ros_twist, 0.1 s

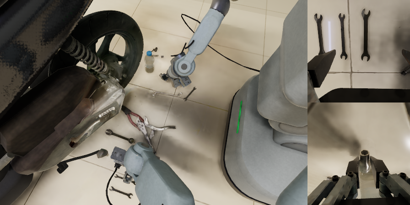R 444 -218 44, 40 -29 -87, 57 82 -1, 19. L 432 328 92, 21 0 -98, 1 -100 0, 101. Camera 297 408 956, 14 -43 -89, -95 -31 0

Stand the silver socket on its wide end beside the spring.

right_twist: {linear: {x: -0.033, y: 0.010, z: 0.050}, angular: {x: 0.01, y: 0.02, z: -0.04}}
right_gripper: {position: 0.000}
left_twist: {linear: {x: 0.000, y: 0.000, z: 0.000}, angular: {x: 0.00, y: 0.00, z: 0.00}}
left_gripper: {position: 0.101}
